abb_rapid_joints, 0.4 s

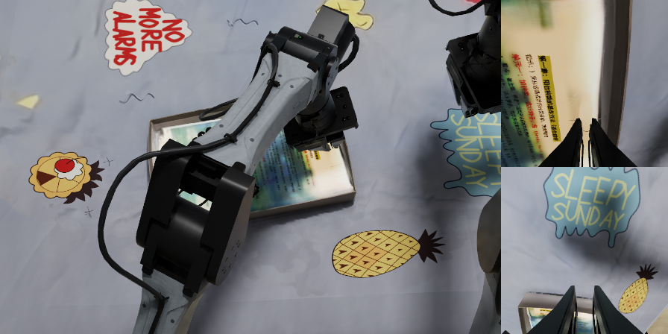R joints -7 120 120 -90 1 69, 397 -251 419, 1 -1 -100, -97 -25 0, 17. L joints -30 136 117 -64 14 -39, 408 -75 299, -1 -27 -96, 15 -95 27, 8. Camera 0 18 1122, 41 3 -91, -3 -100 -5
T_ROB_R: MoveAbsJ [-7.2,120.1,120.5,-89.9,0.5,68.7], vmax, fine, tool0;
T_ROB_R: g_MoveTo 16.9;
T_ROB_L: MoveAbsJ [-29.5,135.9,117.2,-64.0,13.7,-38.9], vmax, fine, tool0;
T_ROB_L: g_MoveTo 8.4;

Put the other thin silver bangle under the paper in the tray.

T_ROB_R: g_MoveTo 17.7;
T_ROB_L: MoveAbsJ [-29.8,135.9,116.1,-63.4,12.3,-39.5], vmax, fine, tool0;
T_ROB_L: g_MoveTo 2.8;
